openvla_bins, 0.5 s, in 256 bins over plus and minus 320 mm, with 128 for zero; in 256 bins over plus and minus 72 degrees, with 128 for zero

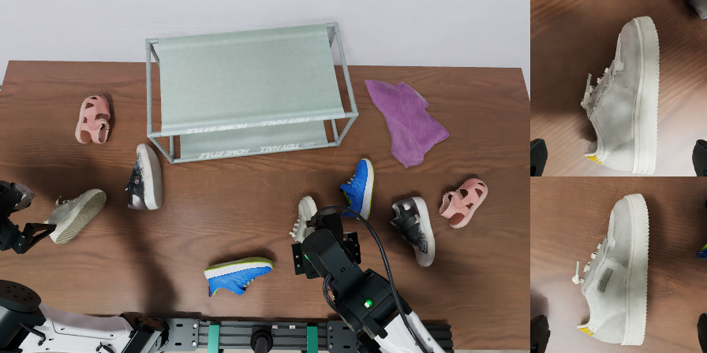R 119 146 708, -11 -22 97, 98 -17 8, 91. L -522 90 722, 34 -9 94, 79 57 -23, 91. Camera 848, 1 -28 -96

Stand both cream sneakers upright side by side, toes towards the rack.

129 143 146 126 130 129 255 130 141 145 126 131 125 255
